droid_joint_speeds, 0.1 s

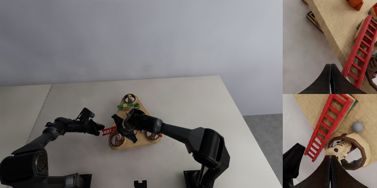R joints 59 102 -80 2 46 102, 218 81 188, 23 43 -87, -63 -61 -47, 0. L joints 9 86 -36 -60 53 85, 268 193 138, 28 -65 -70, -65 -67 36, 0. Camera -96 -35 887, 62 0 -79, -3 -100 -3

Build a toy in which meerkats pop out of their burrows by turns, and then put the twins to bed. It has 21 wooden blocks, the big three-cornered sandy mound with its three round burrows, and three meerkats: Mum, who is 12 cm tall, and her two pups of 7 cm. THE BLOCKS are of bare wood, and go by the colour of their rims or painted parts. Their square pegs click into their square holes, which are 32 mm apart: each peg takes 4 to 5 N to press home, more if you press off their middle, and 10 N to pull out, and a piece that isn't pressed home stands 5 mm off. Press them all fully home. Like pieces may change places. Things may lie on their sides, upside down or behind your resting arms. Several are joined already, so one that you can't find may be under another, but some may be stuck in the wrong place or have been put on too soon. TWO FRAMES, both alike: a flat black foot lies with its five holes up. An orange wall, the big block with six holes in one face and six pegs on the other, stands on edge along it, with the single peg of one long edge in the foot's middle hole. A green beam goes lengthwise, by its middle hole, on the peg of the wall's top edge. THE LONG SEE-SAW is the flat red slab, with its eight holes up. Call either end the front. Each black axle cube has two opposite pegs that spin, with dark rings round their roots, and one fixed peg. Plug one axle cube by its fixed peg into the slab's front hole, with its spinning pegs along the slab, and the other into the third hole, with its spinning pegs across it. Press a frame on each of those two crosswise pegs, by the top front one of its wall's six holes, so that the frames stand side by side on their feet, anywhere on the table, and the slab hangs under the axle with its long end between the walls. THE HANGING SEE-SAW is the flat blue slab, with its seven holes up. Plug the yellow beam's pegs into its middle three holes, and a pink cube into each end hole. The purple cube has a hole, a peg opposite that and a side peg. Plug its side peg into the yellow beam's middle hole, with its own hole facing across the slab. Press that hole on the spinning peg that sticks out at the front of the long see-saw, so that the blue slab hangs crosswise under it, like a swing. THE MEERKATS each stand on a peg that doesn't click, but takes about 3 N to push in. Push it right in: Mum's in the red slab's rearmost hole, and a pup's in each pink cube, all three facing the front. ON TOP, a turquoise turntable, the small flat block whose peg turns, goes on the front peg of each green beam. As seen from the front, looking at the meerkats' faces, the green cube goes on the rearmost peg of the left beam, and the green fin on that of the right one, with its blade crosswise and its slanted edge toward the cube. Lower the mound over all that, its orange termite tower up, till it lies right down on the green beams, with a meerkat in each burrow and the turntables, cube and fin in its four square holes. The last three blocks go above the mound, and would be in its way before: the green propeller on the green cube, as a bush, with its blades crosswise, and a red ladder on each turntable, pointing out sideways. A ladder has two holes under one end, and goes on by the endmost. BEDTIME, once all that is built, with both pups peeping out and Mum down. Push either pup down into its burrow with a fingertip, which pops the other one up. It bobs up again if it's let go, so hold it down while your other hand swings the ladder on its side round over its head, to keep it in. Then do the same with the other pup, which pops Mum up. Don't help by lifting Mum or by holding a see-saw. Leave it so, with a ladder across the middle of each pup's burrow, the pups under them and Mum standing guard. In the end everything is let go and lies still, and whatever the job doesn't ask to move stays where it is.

[0.12, 0.01, 0.20, -0.10, -0.24, 0.19, 1.00, 0.02, -0.05, 0.06, -0.02, -0.01, 0.01, 1.00]
